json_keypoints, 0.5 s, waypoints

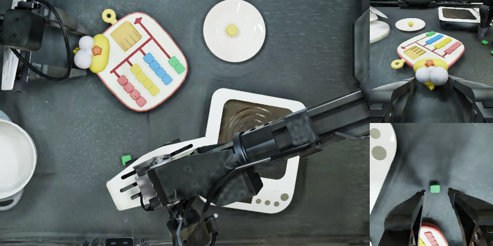R -176 -56 23, 1 1 -100, -41 91 0, 30. L -10 59 18, -14 -88 -46, -99 13 5, 50. Camera -114 -1 884, 0 -11 -99, 0 -99 11
{"right": {"points": [-176.5, -56.4, 142.6, -165.6, -78.6, 22.5, -186.0, -32.9, 22.6]}, "left": {"points": [6.5, 164.5, 72.5, -44.9, 63.7, 19.3, 24.6, 54.3, 16.1]}}

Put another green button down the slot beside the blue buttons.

{"right": {"points": [-177.5, -58.2, 137.8, -166.0, -81.3, 17.9, -187.2, -34.8, 17.8]}, "left": {"points": [5.8, 164.6, 72.3, -27.8, 61.2, 18.5, 6.2, 56.7, 17.0]}}
